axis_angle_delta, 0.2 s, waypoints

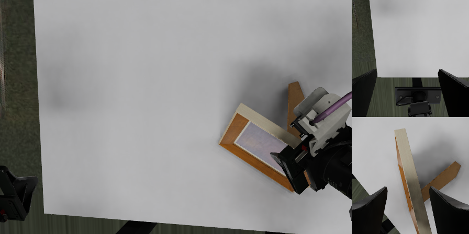R 345 -214 244, 37 69 -62, 63 -68 -37, 61. L 281 250 313, 48 0 -88, -1 -100 -1, 87. Camera 454 -188 864, -11 25 -96, -2 -97 -25

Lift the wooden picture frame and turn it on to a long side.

right position: 1.0 0.3 1.0; rotation: 0.40 -0.75 0.53 6.8; gripper: 6.0
